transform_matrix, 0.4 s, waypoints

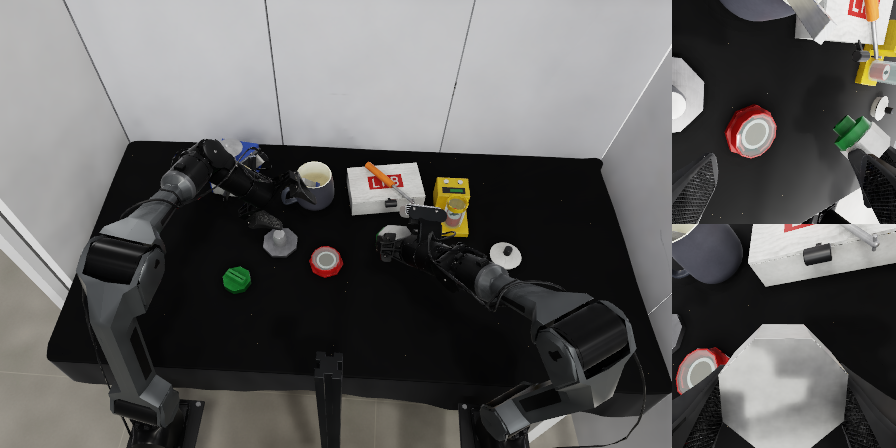R 328 -126 99, 65 37 -66, 17 -92 -35, 62. L 370 82 143, 9 -65 -75, 16 -74 66, 92. Camera -243 -19 961, 58 1 -81, 2 -100 0
right matrix: 0.737 0.167 0.654 0.328 -0.116 -0.923 0.366 -0.126 0.665 -0.346 -0.661 0.099; gripper: 0.062
left matrix: 0.983 0.161 0.085 0.370 0.177 -0.736 -0.653 0.082 -0.043 0.657 -0.752 0.143; gripper: 0.092

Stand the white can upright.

right matrix: 0.596 0.280 0.752 0.330 -0.221 -0.844 0.489 -0.117 0.772 -0.458 -0.441 0.134; gripper: 0.052
left matrix: 0.957 0.290 0.000 0.344 0.178 -0.588 -0.789 0.030 -0.229 0.755 -0.614 0.169; gripper: 0.100
